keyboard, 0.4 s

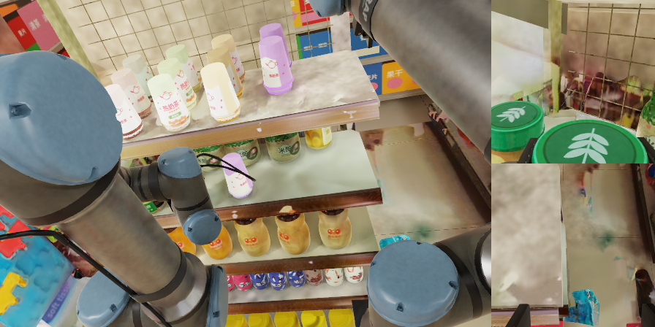R 216 294 648, 5 88 47, 100 -2 -8, 88. L -355 568 714, -46 18 87, 88 -6 48, 76. Camera 1231, -15 62 77, 97 24 0

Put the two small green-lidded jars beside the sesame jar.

L> a4 f12 w11 i1 q1 j3 x41
